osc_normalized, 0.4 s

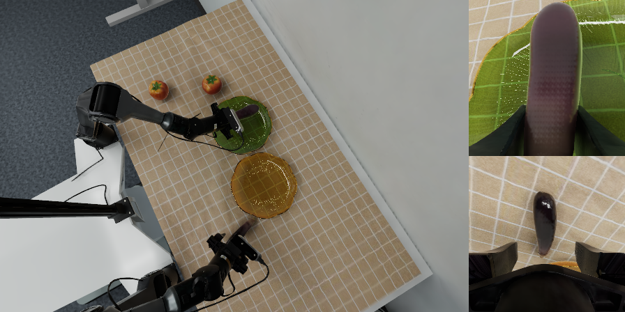R 259 -297 102, 32 13 -94, -37 93 0, 75. L 481 115 50, 73 12 -67, -2 -98 -20, 32. Camera 312 -214 942, 11 21 -97, 88 -47 0

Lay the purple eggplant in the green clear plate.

[0.000, 0.000, 0.000, 0.000, 0.000, 0.000, -0.49, -0.006, -0.004, -0.050, 0.000, 0.000, 0.000, 0.51]
